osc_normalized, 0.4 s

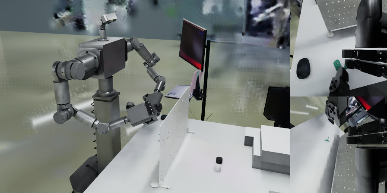R 338 -79 259, 9 68 -73, -98 18 5, 32, tips -108 -50 143, -113 -82 142, -90 -100 143, -51 -80 42, -35 -101 42. L 279 254 124, 33 38 -86, 54 -82 -16, 12, tips -109 65 134, -100 78 132, -74 91 131, -46 83 42, -29 104 40. Camera 898 -1679 1015, -32 88 -34, 94 34 0

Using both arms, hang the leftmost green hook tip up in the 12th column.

[0.000, 0.000, 0.000, 0.000, 0.000, 0.000, 0.63, 0.000, 0.000, 0.000, 0.000, 0.000, 0.000, 0.000, 0.000, 0.000, 0.000, 0.000, 0.000, 0.000, 0.000, 0.000, 0.010, -0.097, 0.082, 0.056, -0.143, -0.158, 0.87, 0.000, 0.000, 0.000, 0.000, 0.000, 0.000, 0.000, 0.000, 0.000, 0.000, 0.000, 0.000, 0.000, 0.000, 0.000]
